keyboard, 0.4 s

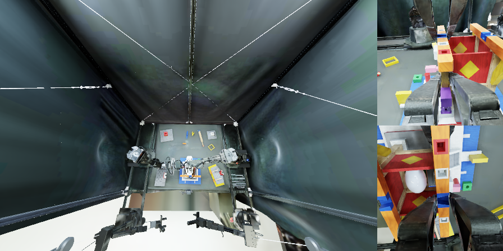R 28 1045 81, 3 100 1, 4 -2 100, 15. L -43 1086 83, 100 1 -3, -3 0 -100, 9. Camera 1234, 1 90 43, 100 -1 0

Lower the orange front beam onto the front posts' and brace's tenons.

R> r3 j1 x15 L> s1 z18
